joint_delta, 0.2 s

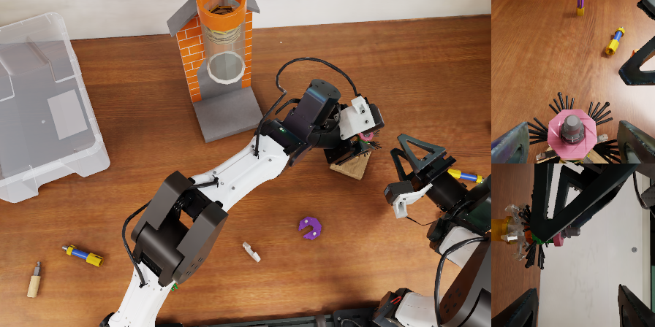R joints -39 85 19 52 -69 -104, 322 -301 163, 85 51 -9, 7 5 100, 53. L joints -46 127 98 -5 30 20, 362 -241 138, 13 -86 -50, -99 -15 1, 58. Camera 23 29 893, 37 -3 -93, -8 -100 0

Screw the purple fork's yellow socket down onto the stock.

R500500500500500500501 L499495503502494499501
